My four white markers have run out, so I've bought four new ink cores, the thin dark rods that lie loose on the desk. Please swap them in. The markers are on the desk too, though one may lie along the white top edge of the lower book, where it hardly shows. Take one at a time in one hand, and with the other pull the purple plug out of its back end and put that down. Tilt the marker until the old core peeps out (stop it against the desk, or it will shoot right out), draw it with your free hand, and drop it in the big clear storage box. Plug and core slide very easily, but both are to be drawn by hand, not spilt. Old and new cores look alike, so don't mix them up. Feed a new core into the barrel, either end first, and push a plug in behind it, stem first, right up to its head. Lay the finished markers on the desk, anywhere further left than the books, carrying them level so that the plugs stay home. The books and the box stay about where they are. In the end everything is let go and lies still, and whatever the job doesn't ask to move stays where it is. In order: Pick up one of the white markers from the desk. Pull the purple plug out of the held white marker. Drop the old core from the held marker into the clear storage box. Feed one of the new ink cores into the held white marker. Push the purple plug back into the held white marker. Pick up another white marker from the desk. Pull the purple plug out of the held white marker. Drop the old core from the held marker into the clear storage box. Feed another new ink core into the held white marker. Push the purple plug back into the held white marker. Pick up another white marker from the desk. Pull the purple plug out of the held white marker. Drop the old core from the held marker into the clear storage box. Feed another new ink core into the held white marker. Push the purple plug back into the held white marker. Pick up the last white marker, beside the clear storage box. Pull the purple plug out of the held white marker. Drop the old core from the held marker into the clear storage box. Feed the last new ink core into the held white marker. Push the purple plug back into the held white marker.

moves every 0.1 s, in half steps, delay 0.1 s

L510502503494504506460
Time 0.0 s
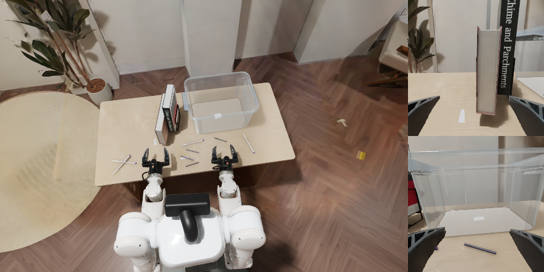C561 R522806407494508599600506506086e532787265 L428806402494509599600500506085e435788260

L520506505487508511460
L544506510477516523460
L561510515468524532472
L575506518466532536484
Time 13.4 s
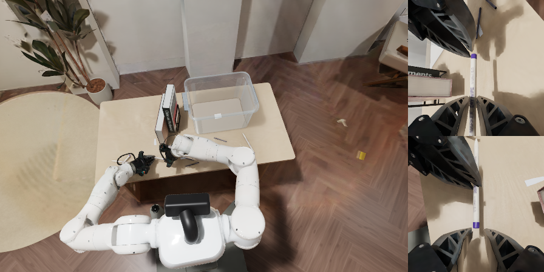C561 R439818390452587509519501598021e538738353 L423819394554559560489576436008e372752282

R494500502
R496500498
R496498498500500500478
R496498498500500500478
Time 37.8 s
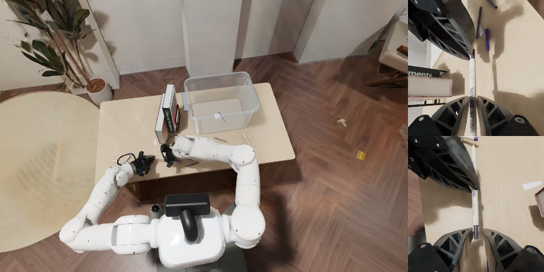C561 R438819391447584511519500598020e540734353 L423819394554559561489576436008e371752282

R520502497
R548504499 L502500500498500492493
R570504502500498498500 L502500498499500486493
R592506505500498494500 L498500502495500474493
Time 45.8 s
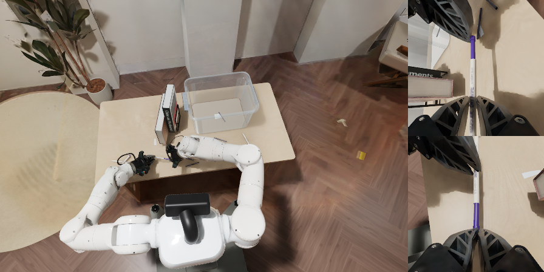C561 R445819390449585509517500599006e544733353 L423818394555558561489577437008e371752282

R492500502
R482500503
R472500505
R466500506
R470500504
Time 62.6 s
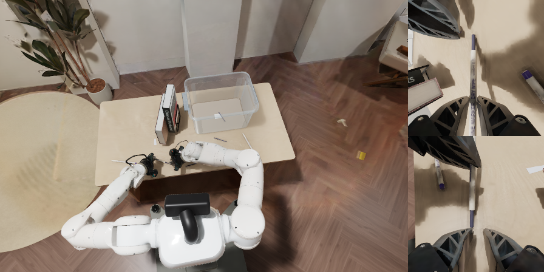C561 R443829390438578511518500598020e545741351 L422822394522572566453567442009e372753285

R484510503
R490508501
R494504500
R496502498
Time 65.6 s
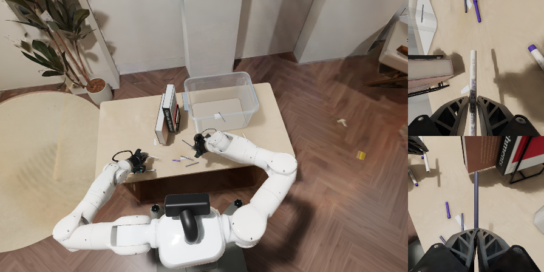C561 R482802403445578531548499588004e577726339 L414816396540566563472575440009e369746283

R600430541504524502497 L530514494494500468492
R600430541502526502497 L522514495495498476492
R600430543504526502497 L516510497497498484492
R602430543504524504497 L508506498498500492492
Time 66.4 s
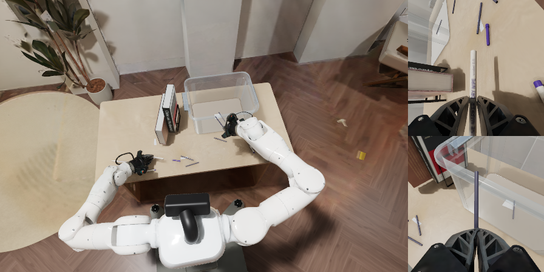C561 R523775421457574551576499565004e592718323 L420819395554558561489577437009e371751283

R552458581504518504497
R510478605502512504497
R488490622502510502497
R475498623502508502497
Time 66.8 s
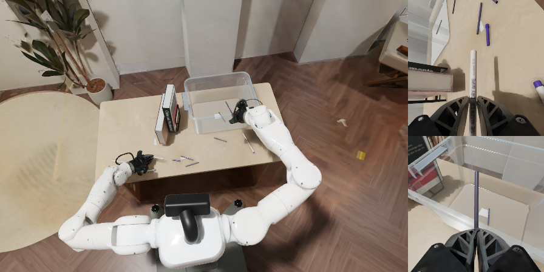C561 R532768439462572558583499555004e588716329 L420819395554558561489577437009e371751283

R478502619502508502497
R485504589500506502497
R489504557500504500497
R497504528
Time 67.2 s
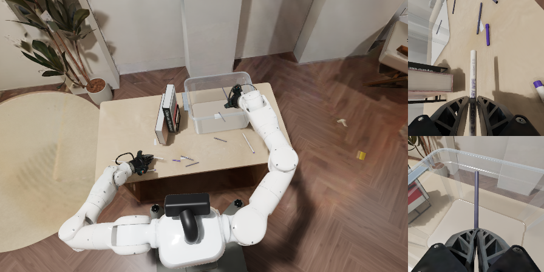C561 R528767460463570561586500551004e572716344 L420819395554558561489577437009e371751283

R494504508
R496504500
R496502498
R494502498
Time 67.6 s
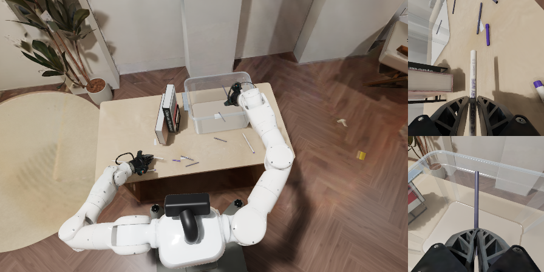C561 R528768462464570561586500551004e569717346 L420819395554558561489577437009e371751283

R494504498
R496502498
R496502500
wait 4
R502500498500500500519
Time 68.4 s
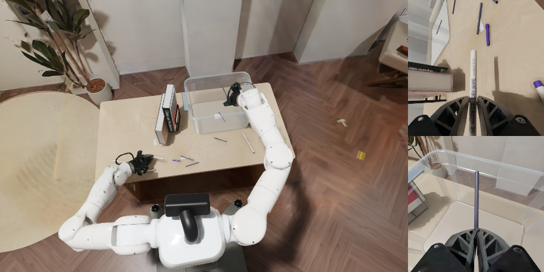C561 R528768462464571561586500551004e569717345 L420819395554558561489577437009e371751283

R500500498500500500519
R505500474500498500507
R511500452498498498500
R515496415498496498500
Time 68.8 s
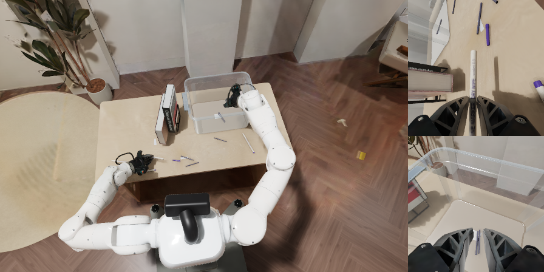C561 R529769457464572560586499552017e574717341 L420819395554558561489577437009e371751283

R512492386498492498500
R515496373498488498500
R509498372498488498500
R490518389496486496500
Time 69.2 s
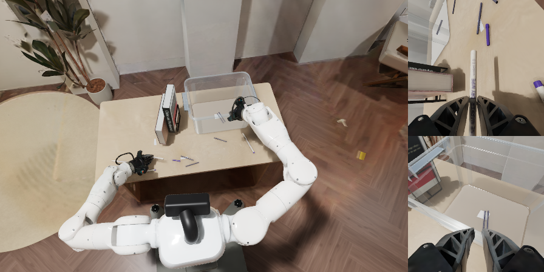C561 R531769436462573557583499556016e588716329 L420819395554558561489577437009e371751283

R467536408496482494500
R442562427494478492500
R427578440492476492500
R417586445492474492500
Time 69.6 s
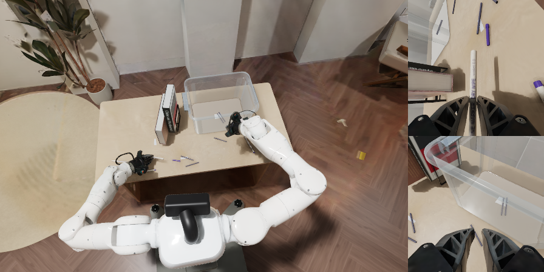C561 R522780418458577548573497568016e592718323 L420819395554558561489577437009e371751283

R417586445492474494500
R417586445492474494500e470508540
R415588445492474494500e466510544
R417584445494474494500
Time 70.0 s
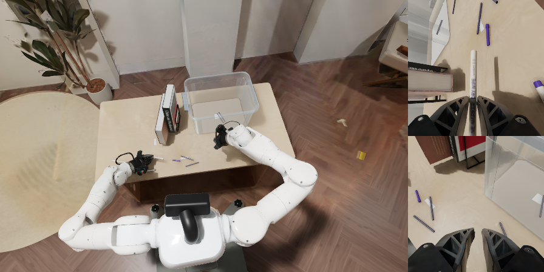C561 R505797408454581536559497581016e587721330 L420819395554558561489577437009e371751283

R419586446494474494500
R421586448492474494500
R421584450492474496500
R438572459494480498500
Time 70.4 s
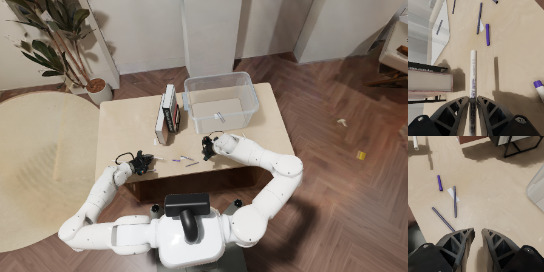C561 R489814398451584524543499590016e578726338 L420819395554558561489577437009e371751283

R454564467496486498500
R475542483498492498500
R490526491
R498510500
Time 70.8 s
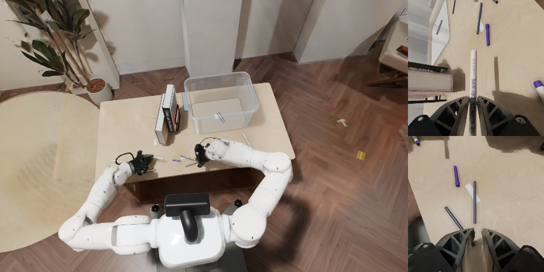C561 R483823394451585520537500593016e572730342 L420819395554558561489577437009e371751283

R498504498
hold
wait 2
R492506502
R486514503
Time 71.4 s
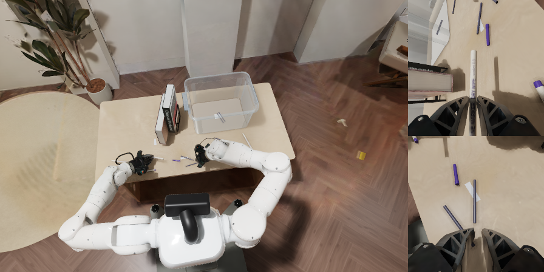C561 R482824394451585519537500593016e571731343 L420819395554558561489577437009e371751283

R480526505
R476534507
R480534505
R488530503
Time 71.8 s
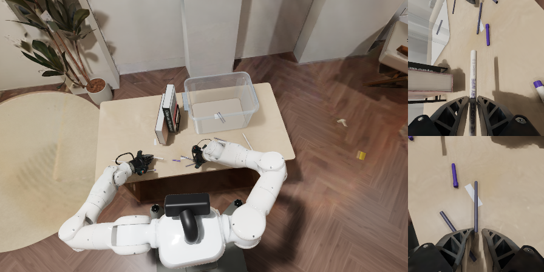C561 R478830395451585519537500593016e567734345 L420819395554558561489577437009e371751283

R498520502
R500512500
R502506502
hold
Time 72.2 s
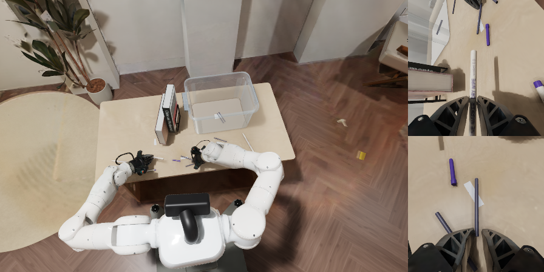C561 R477833395451585520537500593016e565736345 L420819395554558561489577437009e371751283

R502502500500498500483
R502502500500498500483
R502502500500500500495
hold
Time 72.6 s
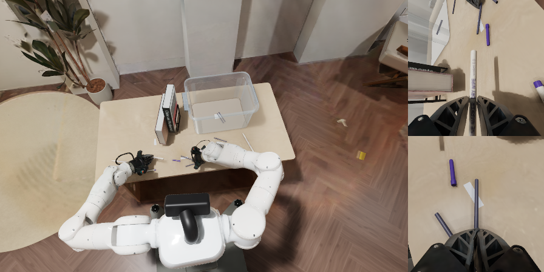C561 R477833395450585519536500593004e565736345 L420819395554558561489577437009e371751283

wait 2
R502492500
R500482500
R488470495503496510497
R474462495507492518497
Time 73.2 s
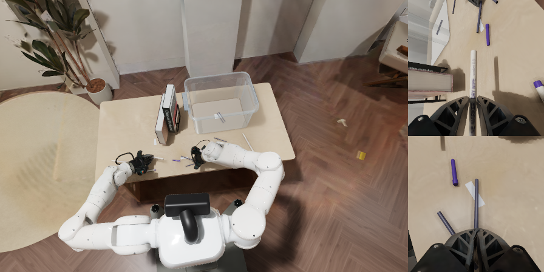C561 R476830394448583519535500594004e566736345 L420819395554558561489577437009e371751283

R459472484510488531497
R445482477512484541497
R444498469510482543497
R443502477510482541497
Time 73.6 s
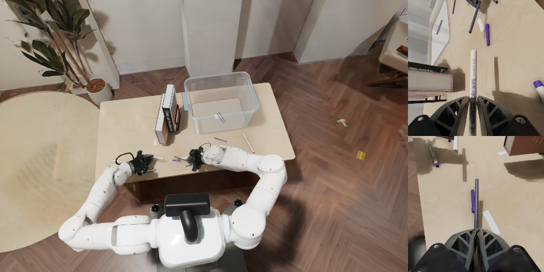C561 R467826391429568519526500597004e568738343 L420819395554558561489577437009e371751283

R447502483506488530497
R452500489503492520497
R466496498501496512497
R480498503
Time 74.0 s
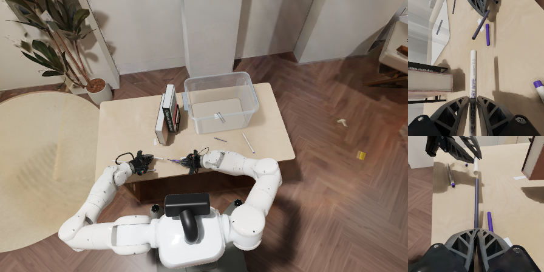C561 R458827387416552515518500598004e565745342 L420819395554558561489577437009e371751283

R490496503
R494494504
R496494504
R496494504
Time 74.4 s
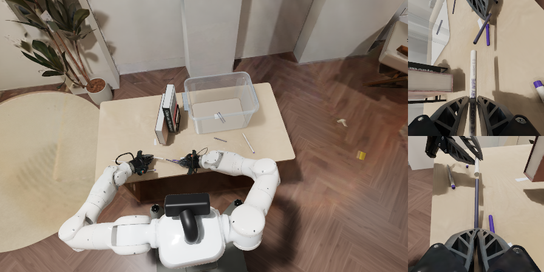C561 R456827388416552515518500598004e563746342 L420819395554558561489577437009e371751283

R496494502
R496494502
R498494502
R498496500
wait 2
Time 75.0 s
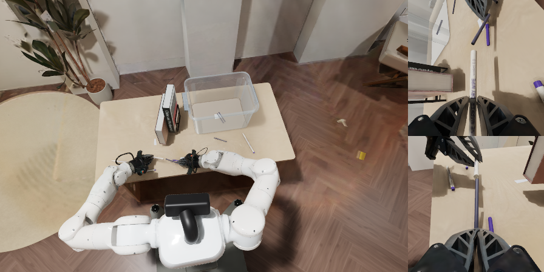C561 R456826387415551515518500598004e563746342 L420819395554558561489577437009e371751283

hold
R498498500
R496498498502498502497
R494498500
R494502500
R494502498
R494502498
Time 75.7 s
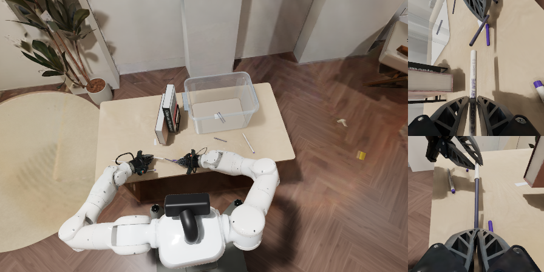C561 R454826388415550515517500599004e563746342 L420819395554558561489577437009e371751283

R494502500
R494502500
R494502502
R494502502
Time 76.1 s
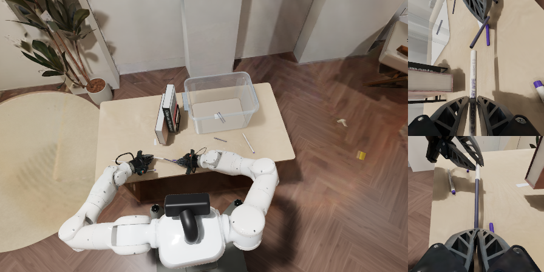C561 R453826388415550515517500599004e562747343 L420819395554558561489577437009e371751283

R494504500
R496504500
R496504500
R496504500
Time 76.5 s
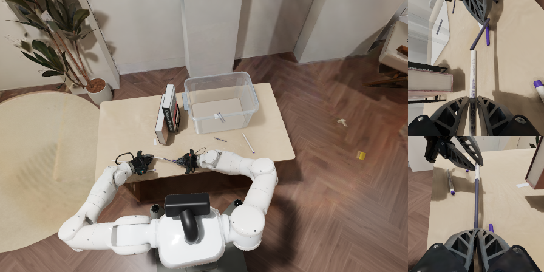C561 R453826388415550515517499599004e561747343 L420819395554558561489577437009e371751283

R494504498
R494504498
R496502498498500496497
R496498498498500492497
